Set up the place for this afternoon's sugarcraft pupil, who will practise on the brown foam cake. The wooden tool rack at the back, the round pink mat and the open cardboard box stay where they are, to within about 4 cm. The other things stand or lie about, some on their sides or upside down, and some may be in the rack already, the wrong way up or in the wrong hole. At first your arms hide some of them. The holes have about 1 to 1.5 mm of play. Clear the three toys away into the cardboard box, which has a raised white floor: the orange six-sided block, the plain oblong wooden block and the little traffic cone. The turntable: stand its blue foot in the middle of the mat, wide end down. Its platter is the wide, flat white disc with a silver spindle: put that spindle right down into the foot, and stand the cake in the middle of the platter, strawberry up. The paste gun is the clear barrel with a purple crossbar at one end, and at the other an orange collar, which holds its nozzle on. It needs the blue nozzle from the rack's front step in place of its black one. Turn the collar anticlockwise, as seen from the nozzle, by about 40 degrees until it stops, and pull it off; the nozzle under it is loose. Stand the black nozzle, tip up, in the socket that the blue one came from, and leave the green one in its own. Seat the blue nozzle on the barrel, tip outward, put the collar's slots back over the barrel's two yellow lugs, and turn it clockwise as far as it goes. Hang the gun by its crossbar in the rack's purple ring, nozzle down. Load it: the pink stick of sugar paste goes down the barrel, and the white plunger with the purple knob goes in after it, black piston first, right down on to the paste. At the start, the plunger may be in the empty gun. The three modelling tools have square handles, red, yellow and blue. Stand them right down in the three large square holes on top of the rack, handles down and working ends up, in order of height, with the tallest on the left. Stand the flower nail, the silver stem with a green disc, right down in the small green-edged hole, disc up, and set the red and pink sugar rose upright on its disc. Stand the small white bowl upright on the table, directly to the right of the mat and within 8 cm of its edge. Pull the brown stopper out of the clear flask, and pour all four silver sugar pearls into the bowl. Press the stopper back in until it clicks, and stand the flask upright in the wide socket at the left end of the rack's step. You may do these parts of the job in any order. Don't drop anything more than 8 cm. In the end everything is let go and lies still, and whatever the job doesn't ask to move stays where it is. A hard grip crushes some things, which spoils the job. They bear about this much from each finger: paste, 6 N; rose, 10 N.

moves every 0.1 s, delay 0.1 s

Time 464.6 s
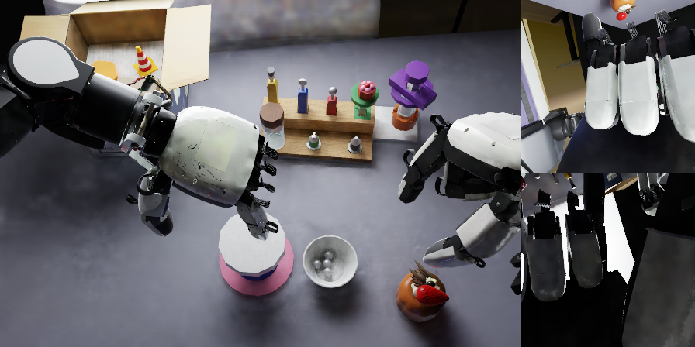C561 R530629306414545477521491403057 L473638311494571430600501492088

R506519491503498497508 L485487492
R506523491503495499506 L484486492
R508530490505492499505 L480482490
R506526489502493498500 L486485492
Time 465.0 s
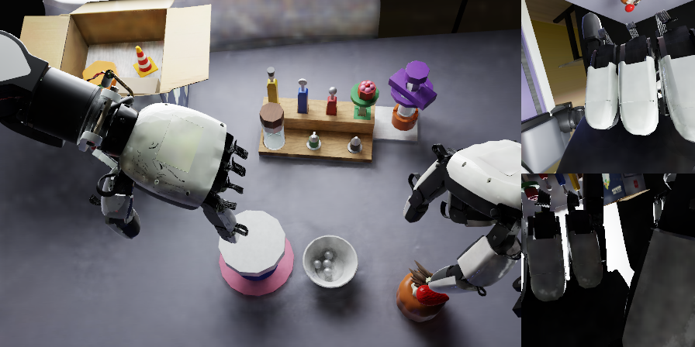C561 R532637303417552479522496403062 L466631308494571430600501492088

R504526491500492499500 L483486492
R501523496501490502500 L481484490
R503526497500491502500 L482481490499501500500
R503523498499493501500 L483485492
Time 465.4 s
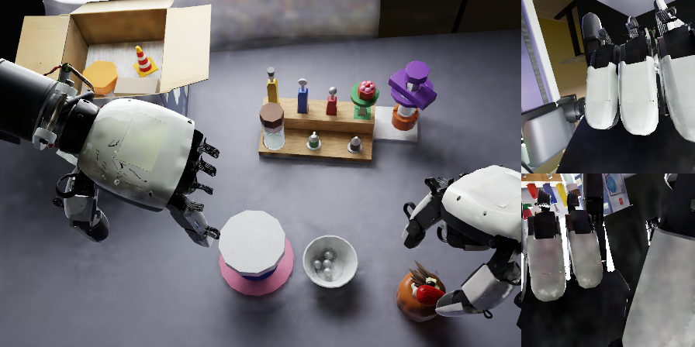C561 R534647299421553470534497406063 L460625305494571430600501492088

R501513499500496501500 L490492496
R500511500500495502500 L497497499
R500511499500494502500
R501512500500495501500
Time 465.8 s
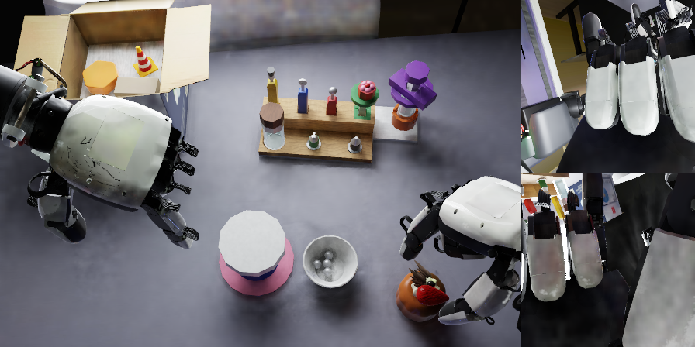C561 R535652298423552463541498409063 L456622303494571430600501492088

R500511500499496502500
R500509500499496502500
R500509501500496501500
R500509501500496501500
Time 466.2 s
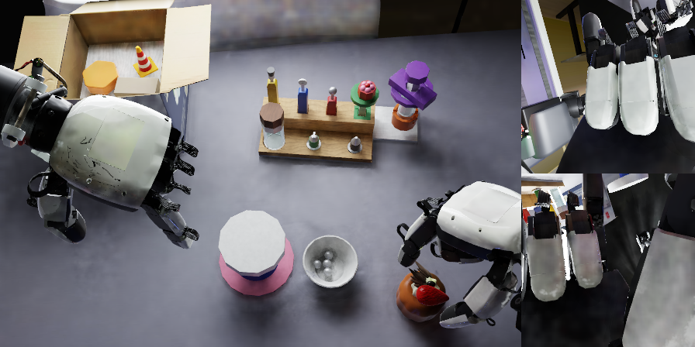C561 R535656298424550458547498412063 L456622303494571430600501492088

R500508500500496502500
R500505500
R499503500
hold
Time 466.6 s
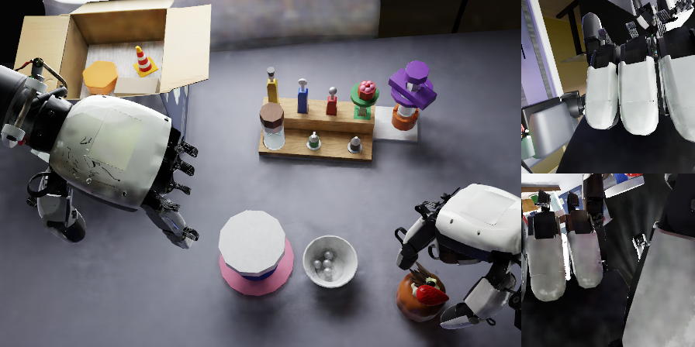C561 R535659298425549455551499414063 L456622303494571430600501492088

hold
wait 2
R500507500500501500500
R501513500500503500500
R500518499499503500500
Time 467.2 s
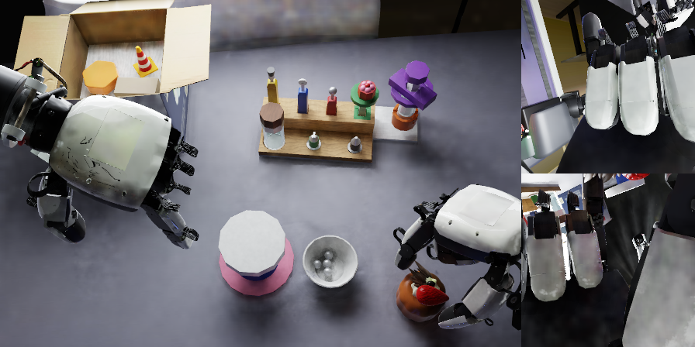C561 R535660299425549457550500413063 L456622303494571430600501492088

R499519497499502500500
R498513498
R498507497
R499504499
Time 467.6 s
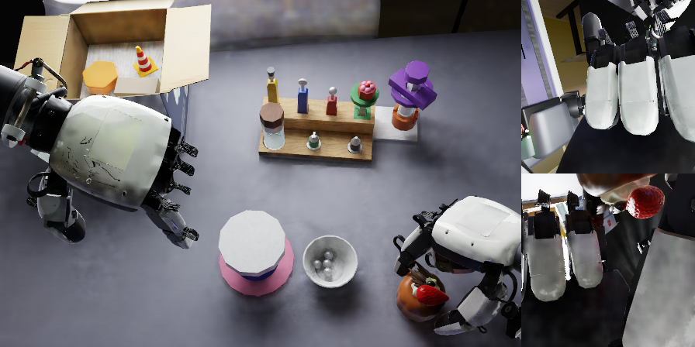C561 R535666298424549458547498412063 L456622303494571430600501492088

R500502500500501500476
R500501501500501500476
R500500500500500500484
R500500500500500500492
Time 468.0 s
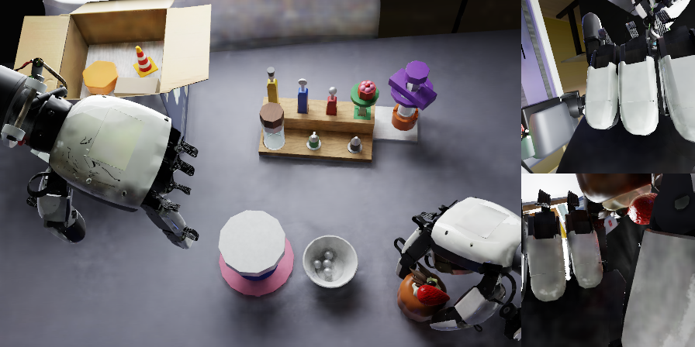C561 R535666298423549459547499412052 L456622303494571430600501492088

R500500500500500500492
R500500500500500500492
R499497499
R498493499
R499486499
R500480501
R501484502
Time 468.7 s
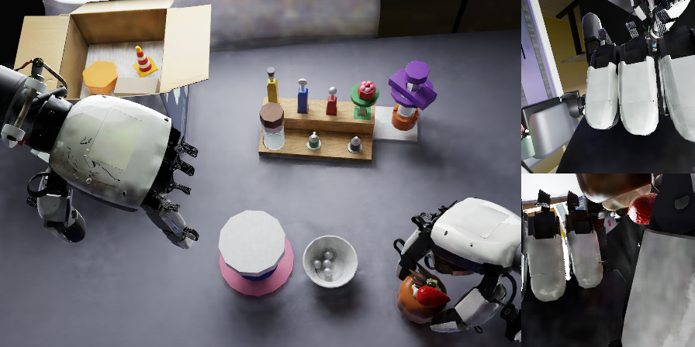C561 R535664297424549458547498412052 L456622303494571430600501492088

R502492503
R501497502
hold
hold
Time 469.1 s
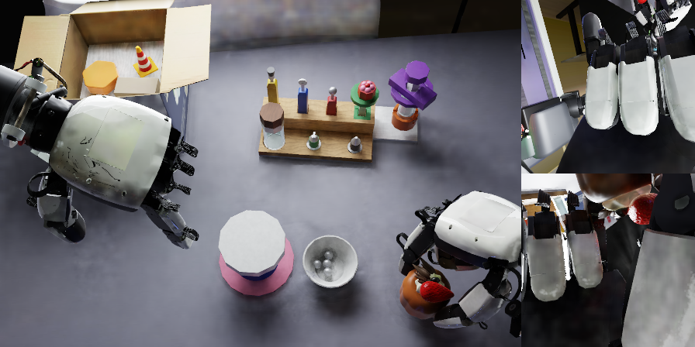C561 R535661298423549459546498411052 L456622303494571430600501492088

hold
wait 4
R490489502500495500490 L491500500
R481477505500491500490 L482500500
R477469511502492501490 L478500501
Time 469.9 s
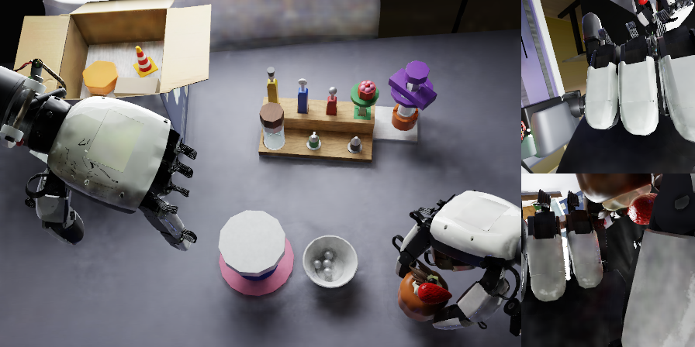C561 R533659297426549454552496414052 L455622303493571429600501491088

R475470514503492501490 L476500501
R473473514502491501490 L477500501
R471474514502491501490 L477500501
R467477515503489502490 L486500501
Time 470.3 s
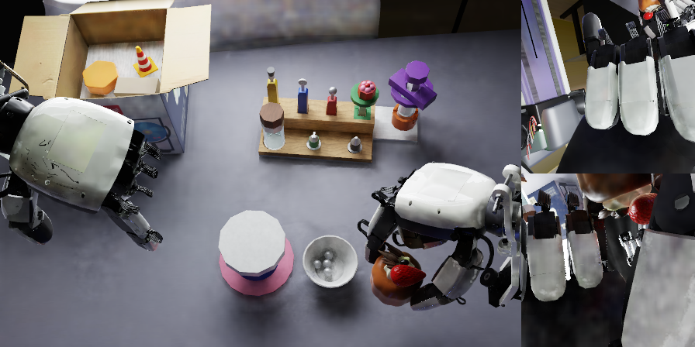C561 R524649300434549444563496422052 L447622303493571429600501491088

R463480515503488502490 L494500501
R463483513502488502490
R460486512501487503490
R459490512501486502490
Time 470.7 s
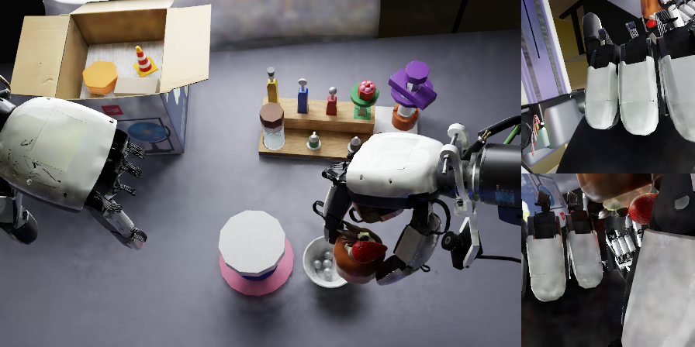C561 R513642304443550435574498433052 L444622303493570429600501492088

R463494510501487502490
R461497509500486502490
R460502508500485501490
R464503508501488501490
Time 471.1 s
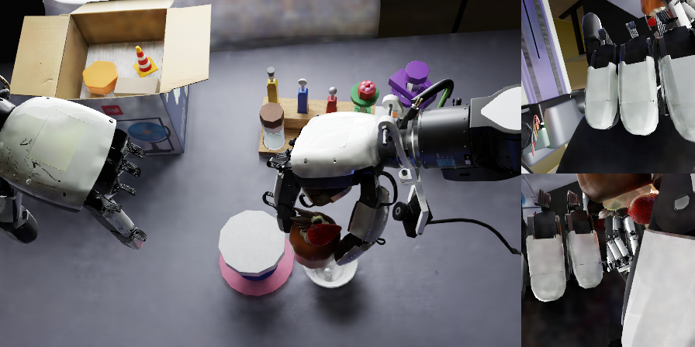C561 R501641309455550426585499447052 L444622304493571429600501492088

R467504506500489501490
R471506504499489500490
R475507505500490500490
R478506504500492501490
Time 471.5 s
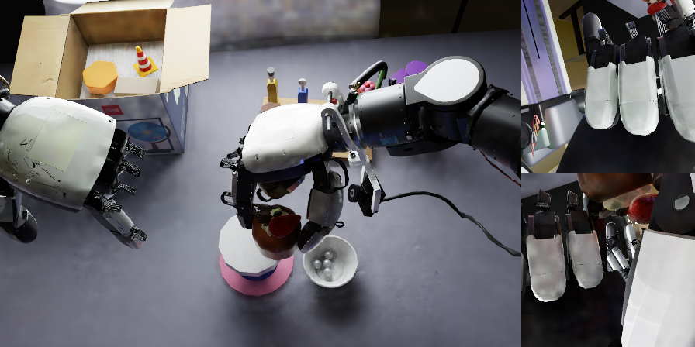C561 R491642311466551421592499460052 L444622304493571429600501492088

R482505503500494501490
R487506502500496500490
R491507501500497500490
R493508500
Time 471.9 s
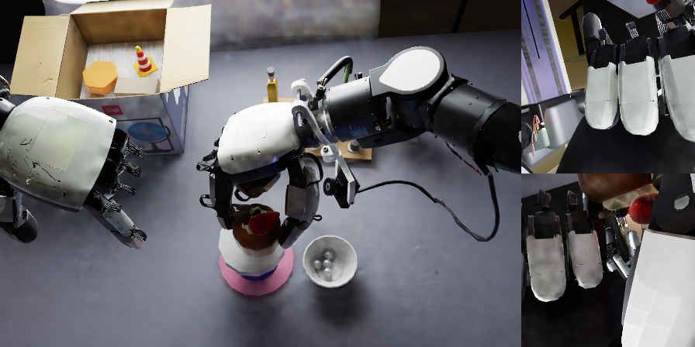C561 R485644313471551419594500467052 L444622304493571429600501492088

R494508500499498500490
R495508500
R494507500499498500490
R496505500
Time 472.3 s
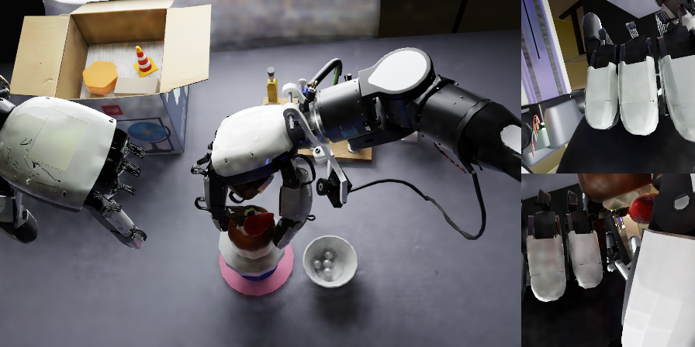C561 R484647313473551418595499469052 L444622304493571429600501492088

R497503499
R498501499
hold
hold
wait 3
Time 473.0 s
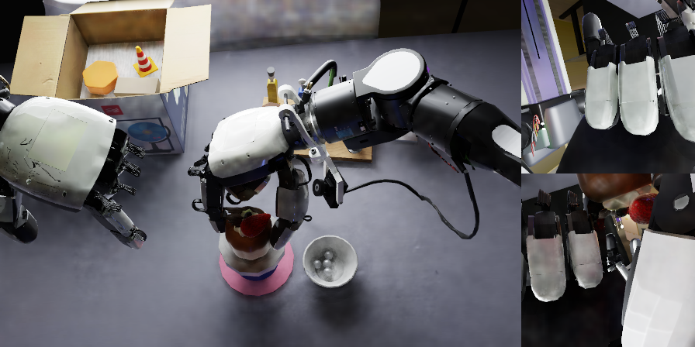C561 R483647313474550418595499469052 L444622304493571429600501492088

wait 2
R501503501
R502506501
R502506501
R501504500
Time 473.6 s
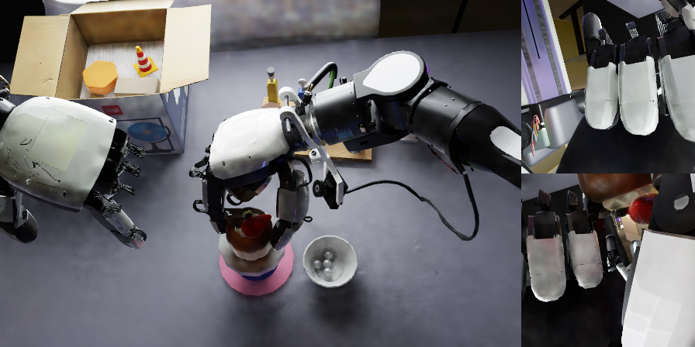C561 R483649314474550418595499470052 L444622304493571429600501492088

R500503500
R500502500
hold
hold
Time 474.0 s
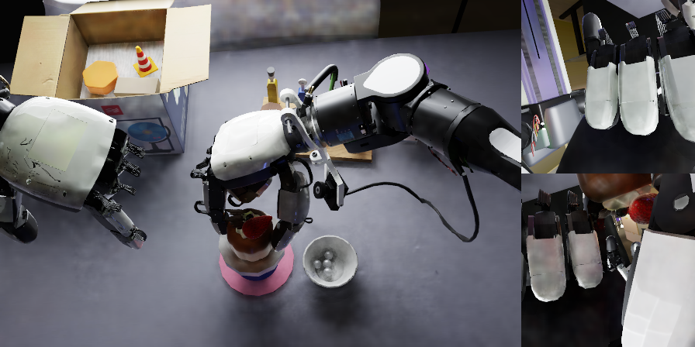C561 R483649314474550417595500469052 L444622304493571429600501492088

hold
R500501500500500500540
R500501500500500500540
R500501500500500500528
R500500501500500500516
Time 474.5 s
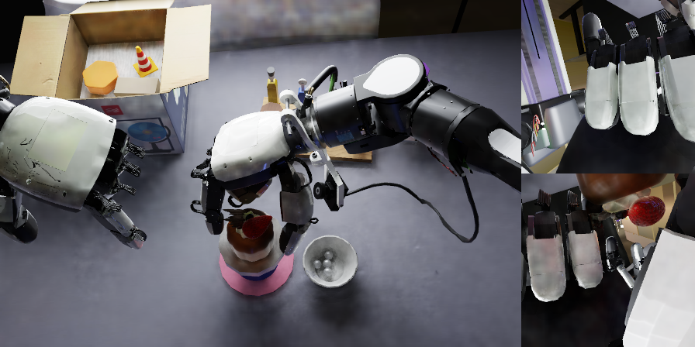C561 R483650314474550417595499470074 L444622304493571429600501492088

R500499501500500500509
R500499500500500500506
R500499500500500500505
hold
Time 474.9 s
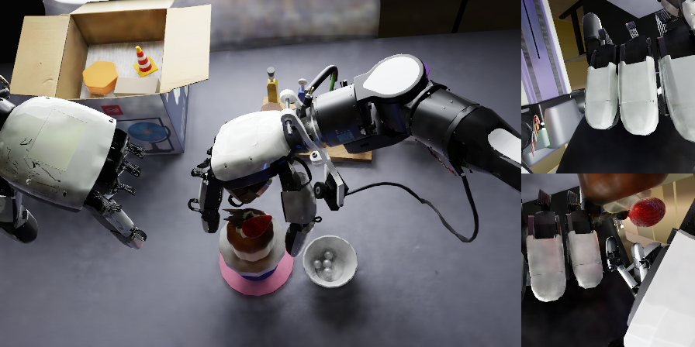C561 R483650314474550417595499470083 L444622304493571429600501492088

hold
R501490502
R501479504
R502468507
R504463509
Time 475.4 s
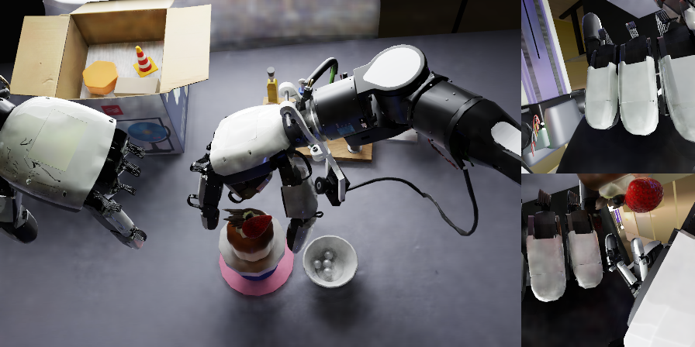C561 R484646314474549417595498470084 L444622304493571429600501492088

R518459504
R532457498
R544458495
R551462496
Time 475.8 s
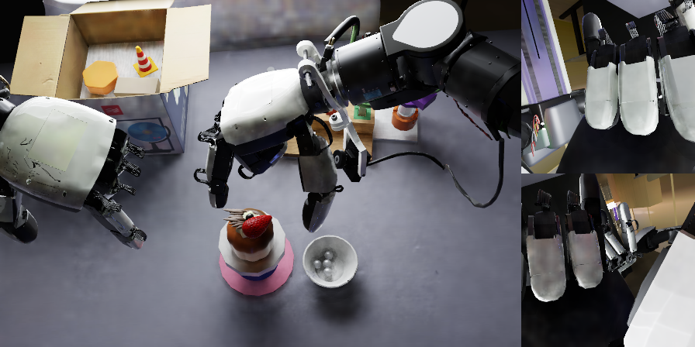C561 R490630314475549417595499470084 L444622304493571429600501492088

R549472496
R544481496
R541486495
R526492497
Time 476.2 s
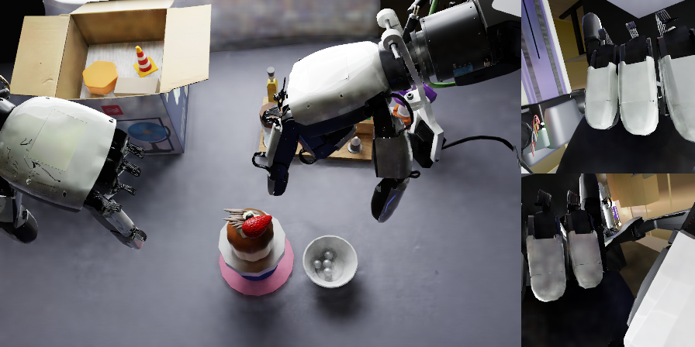C561 R507621311474550417595500470084 L444622304493571429600501492088

R527495498
R532498496
R540498495
R529499498
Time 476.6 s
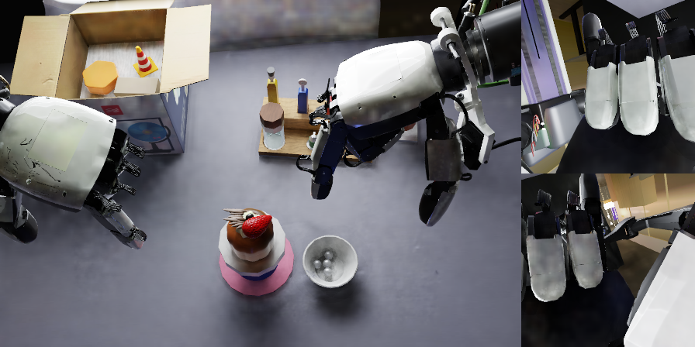C561 R518619309475550417596499471084 L444622304493571429600501492088

R528502497
R532506496
R537508495
R529508497
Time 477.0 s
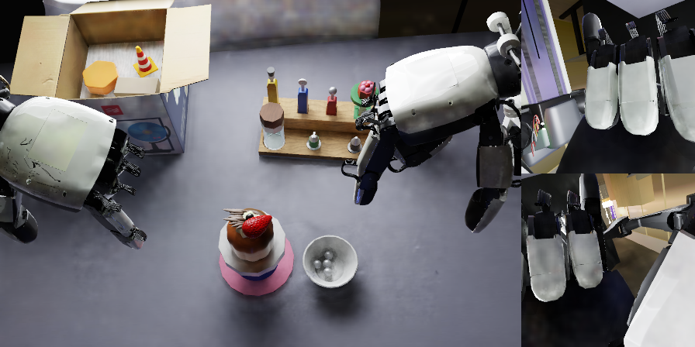C561 R528620307475550417596501471084 L444622304493571429600501492088

R523508498
R519508498
R518509497
R516508498
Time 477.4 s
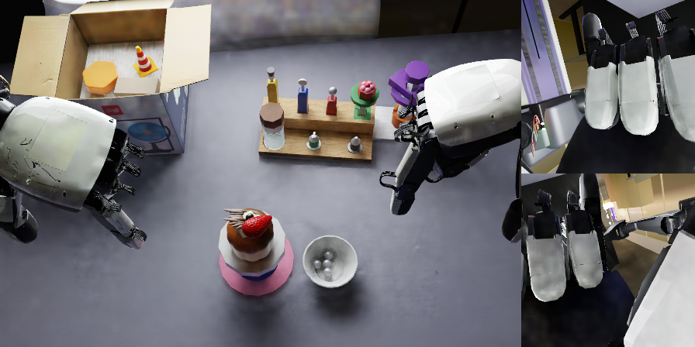C561 R537623306475550417596500471084 L444622304493571429600501492088

R513506498
R511505499
R510504499
R509504499
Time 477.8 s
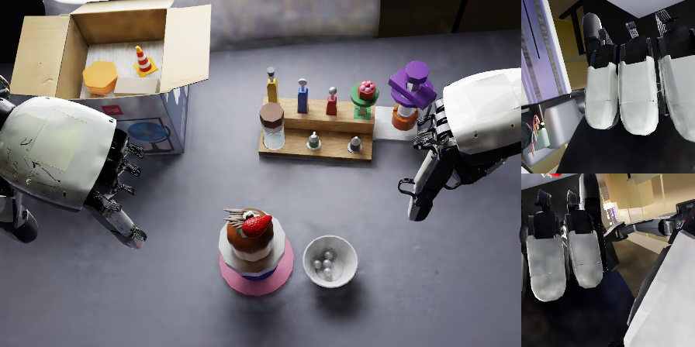C561 R541625306474550417595500470084 L444622304493571429600501492088

R509504499
R509504499
R506502500
R503501500
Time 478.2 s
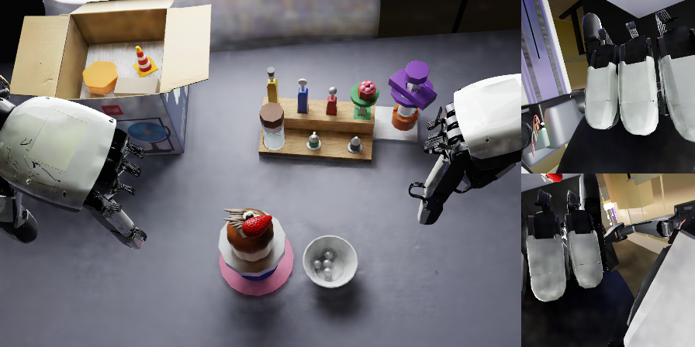C561 R543627305474550417595500470084 L444622304493571429600501492088

hold
hold
hold
hold
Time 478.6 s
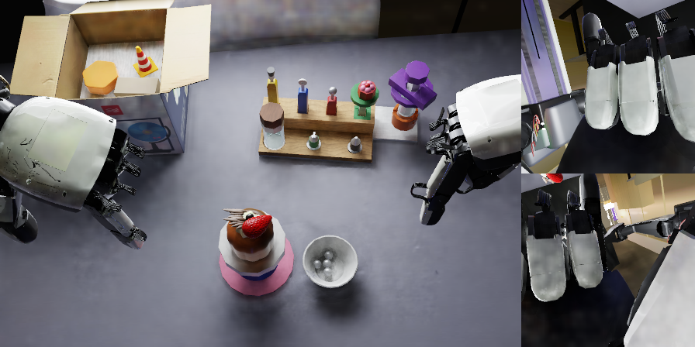C561 R544627305474550417595499470084 L444622304493571429600501492088

hold
hold
hold
hold
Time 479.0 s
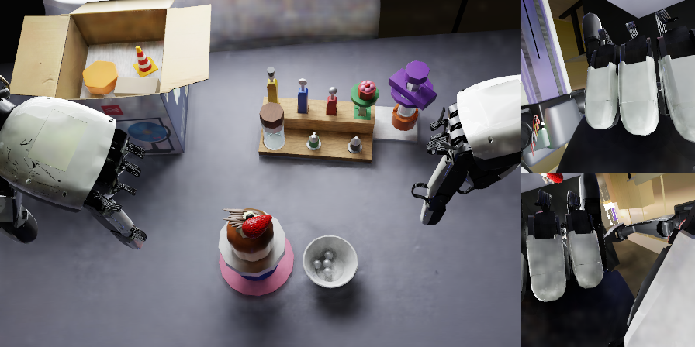C561 R544627305474550417595499470084 L444622304493571429600501492088

hold
hold
hold
hold
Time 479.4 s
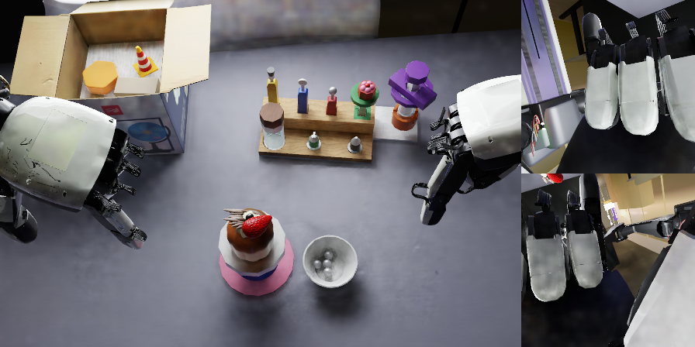C561 R544627305474550417595499470084 L444622304493571429600501492088

done
